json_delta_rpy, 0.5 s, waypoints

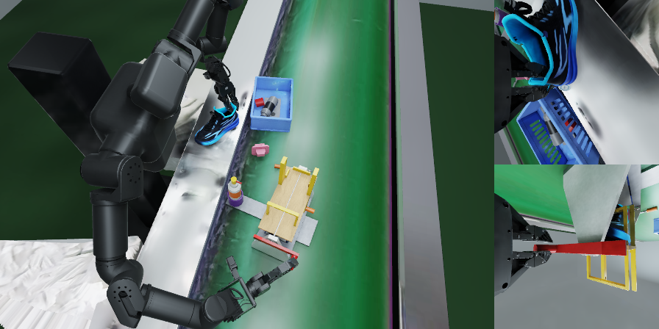R 530 -250 174, 72 70 0, -1 0 100, 20. L 140 428 88, 36 -11 -93, 57 81 12, 18. Camera 441 -513 1197, -13 50 -86, 97 24 -1

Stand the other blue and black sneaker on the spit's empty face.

{"right": {"position": {"x": 0.0, "y": 0.0, "z": 0.2}, "grip": 0.00}, "left": {"position": {"x": 12.6, "y": -5.8, "z": 78.3}, "rotation": {"roll": 0.0, "pitch": 0.4, "yaw": 0.6}, "grip": 0.00}}
